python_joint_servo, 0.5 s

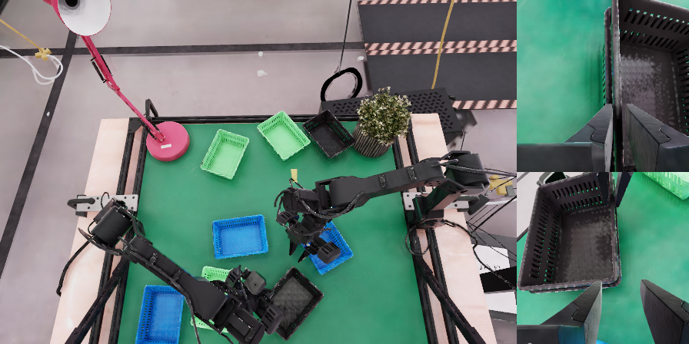R joints 4 98 64 -27 -36 -25, -123 -73 112, -61 36 -71, 69 68 -24, 26. L joints -35 125 93 -34 -33 -79, -219 5 73, 24 -59 -77, -66 -68 32, 9. Camera -265 2 1005, 40 3 -92, 0 -100 -3
right.servo_j([0.066, 1.703, 1.122, -0.471, -0.622, -0.439])
right.gripper.move(0.026)
left.servo_j([-0.618, 2.180, 1.627, -0.599, -0.570, -1.387])
left.gripper.move(0.009)

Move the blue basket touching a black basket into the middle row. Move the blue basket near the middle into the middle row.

right.servo_j([0.066, 1.702, 1.122, -0.471, -0.622, -0.439])
right.gripper.move(0.027)
left.servo_j([-0.621, 2.162, 1.632, -0.622, -0.572, -1.390])
left.gripper.move(0.028)
